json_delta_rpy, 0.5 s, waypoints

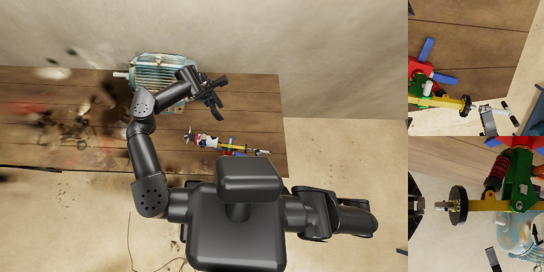R 274 -199 183, 92 38 -10, 1 23 97, 21. L 450 14 266, -38 -59 -72, -89 1 46, 103. Camera 50 92 1179, 29 2 -96, 8 -100 0

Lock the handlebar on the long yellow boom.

{"right": {"position": {"x": 4.7, "y": 10.4, "z": -1.8}, "rotation": {"roll": 0.2, "pitch": 0.0, "yaw": -0.4}, "grip": 0.00}, "left": {"position": {"x": 0.0, "y": 0.0, "z": 0.1}, "rotation": {"roll": 0.1, "pitch": 0.0, "yaw": 0.0}}}
